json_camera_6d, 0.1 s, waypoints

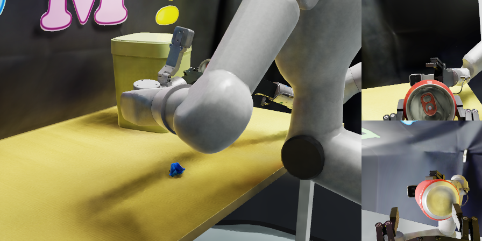R 162 -121 1338, -82 -25 -51, -31 95 4, 71. L 77 -123 1238, 59 -32 74, 80 26 -53, 64. Camera 484, 0 -96 -29
{"right": {"position": [0.162, -0.121, 1.338], "rotation": [-0.473, -0.191, 0.860, -0.312, 0.949, 0.039], "gripper": 0.071}, "left": {"position": [0.077, -0.123, 1.238], "rotation": [0.023, -0.909, -0.415, 0.804, 0.264, -0.533], "gripper": 0.064}}

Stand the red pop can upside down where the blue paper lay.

{"right": {"position": [0.156, -0.118, 1.330], "rotation": [-0.469, -0.202, 0.860, -0.313, 0.948, 0.053], "gripper": 0.071}, "left": {"position": [0.074, -0.127, 1.231], "rotation": [-0.015, -0.885, -0.466, 0.814, 0.260, -0.519], "gripper": 0.059}}
